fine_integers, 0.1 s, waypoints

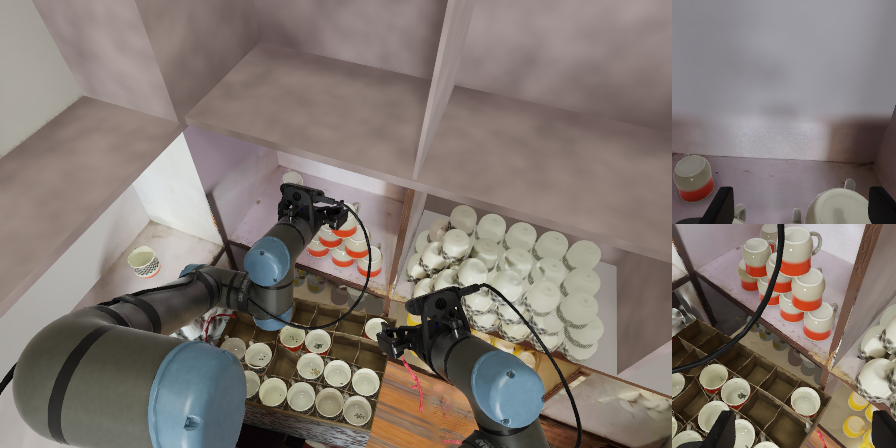R 454 -40 273, 56 43 -71, 61 -80 0, 87. L 702 206 261, 92 -4 -40, -4 -100 3, 87. Camera 80 -20 1002, 59 19 -78, 30 -95 0
45365,-3970,27263,-25584,-8652,-10560,8746,70152,20570,26124,25887,-227,17029,8697

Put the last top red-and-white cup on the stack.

45304,-3955,27248,-25580,-8639,-10561,8753,70164,21196,26925,25617,-235,17338,8731
